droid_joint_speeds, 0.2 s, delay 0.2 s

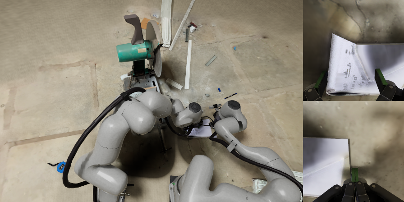R joints 70 -79 -102 -134 -90 107 6, 419 -443 15, 0 0 -100, 32 -95 0, 0. L joints -20 41 -30 -114 29 155 -86, 388 -282 8, 0 -17 -99, 34 -93 16, 91. Camera -87 -2 1233, 48 2 -87, 8 -100 2

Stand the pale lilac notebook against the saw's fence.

[0.00, -0.01, -0.02, -0.01, -0.02, 0.02, 0.00, 1.00, 0.24, 0.13, -0.22, 0.11, -0.24, -0.20, 0.25, 0.00]
